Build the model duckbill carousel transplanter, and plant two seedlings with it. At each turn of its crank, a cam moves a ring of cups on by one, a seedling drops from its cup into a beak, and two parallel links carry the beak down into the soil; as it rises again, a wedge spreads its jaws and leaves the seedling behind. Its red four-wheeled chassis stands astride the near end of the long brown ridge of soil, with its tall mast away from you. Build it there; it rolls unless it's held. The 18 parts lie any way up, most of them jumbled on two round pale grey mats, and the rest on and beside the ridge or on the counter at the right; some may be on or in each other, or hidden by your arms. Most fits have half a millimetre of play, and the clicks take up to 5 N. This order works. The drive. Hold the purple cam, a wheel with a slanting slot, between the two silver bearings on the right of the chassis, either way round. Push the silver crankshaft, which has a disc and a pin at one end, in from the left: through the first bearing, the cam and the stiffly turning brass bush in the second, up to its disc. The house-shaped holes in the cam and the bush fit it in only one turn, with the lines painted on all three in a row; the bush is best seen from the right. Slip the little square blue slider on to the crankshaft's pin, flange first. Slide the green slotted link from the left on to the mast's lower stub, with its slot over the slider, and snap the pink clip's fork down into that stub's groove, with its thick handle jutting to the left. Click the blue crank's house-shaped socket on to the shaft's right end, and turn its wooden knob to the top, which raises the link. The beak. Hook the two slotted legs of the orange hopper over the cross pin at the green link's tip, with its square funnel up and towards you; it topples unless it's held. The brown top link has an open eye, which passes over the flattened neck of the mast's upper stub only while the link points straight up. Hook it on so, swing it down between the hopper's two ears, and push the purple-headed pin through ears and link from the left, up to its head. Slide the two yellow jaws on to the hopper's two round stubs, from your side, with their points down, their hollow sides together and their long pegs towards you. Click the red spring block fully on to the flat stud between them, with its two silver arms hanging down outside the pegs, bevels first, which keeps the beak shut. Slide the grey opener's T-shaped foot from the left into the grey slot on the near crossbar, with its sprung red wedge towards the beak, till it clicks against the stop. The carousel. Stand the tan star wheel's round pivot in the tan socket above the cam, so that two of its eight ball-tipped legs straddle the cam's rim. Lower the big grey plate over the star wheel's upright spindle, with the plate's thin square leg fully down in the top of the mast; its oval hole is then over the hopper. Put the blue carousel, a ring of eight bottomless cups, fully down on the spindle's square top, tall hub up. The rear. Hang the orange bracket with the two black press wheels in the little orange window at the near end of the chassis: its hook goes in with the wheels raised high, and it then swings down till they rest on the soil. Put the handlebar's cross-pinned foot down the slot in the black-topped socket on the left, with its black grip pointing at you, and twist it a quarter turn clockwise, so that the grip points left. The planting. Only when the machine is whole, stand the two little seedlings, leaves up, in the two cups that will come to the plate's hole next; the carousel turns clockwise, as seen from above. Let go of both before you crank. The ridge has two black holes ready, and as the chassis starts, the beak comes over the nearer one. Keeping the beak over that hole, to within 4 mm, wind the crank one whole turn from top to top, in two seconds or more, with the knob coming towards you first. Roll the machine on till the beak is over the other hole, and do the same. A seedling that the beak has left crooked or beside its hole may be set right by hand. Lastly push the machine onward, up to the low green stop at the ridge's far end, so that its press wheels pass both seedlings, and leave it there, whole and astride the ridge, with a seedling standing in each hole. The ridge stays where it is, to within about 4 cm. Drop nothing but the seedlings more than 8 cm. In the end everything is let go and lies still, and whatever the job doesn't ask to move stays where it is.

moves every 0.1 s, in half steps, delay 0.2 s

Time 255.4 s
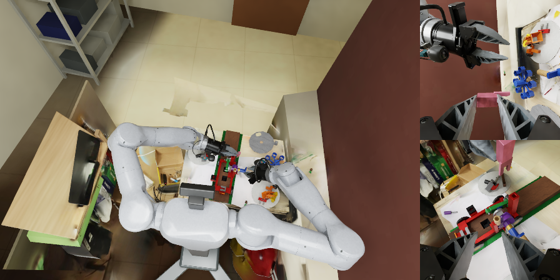C561 R549783364446575538569514571030e611710270 L540769381595524481477597510025e422705364

R486494502505490498500 L491522484505508506490
R486496502505490498500 L491522484504508505490e498510501
R486496502506488495500 L491522484504510505490e498510501
R486496502506488495500 L490520487504508505490
